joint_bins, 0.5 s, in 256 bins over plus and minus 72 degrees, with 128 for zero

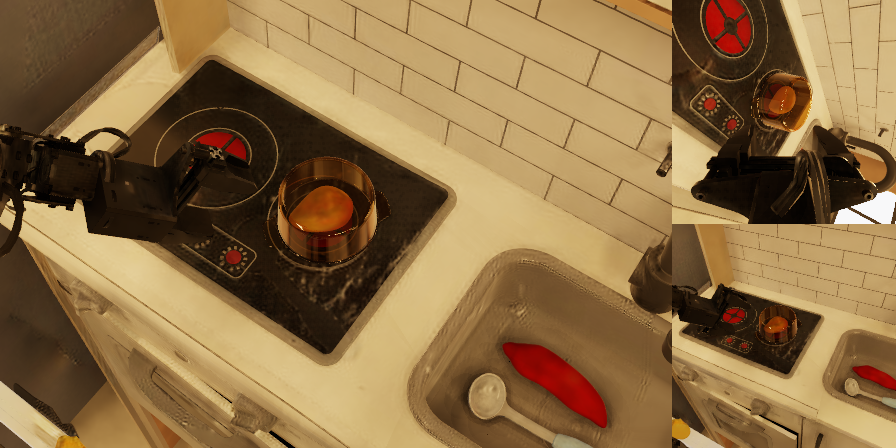R joints 46 13 43 -71 55 -133, 266 97 152, 62 -48 -62, 51 -35 78, 50. Camera 44 -179 689, 41 31 -86, 60 -80 0

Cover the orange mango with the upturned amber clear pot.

127 127 129 127 129 128 255
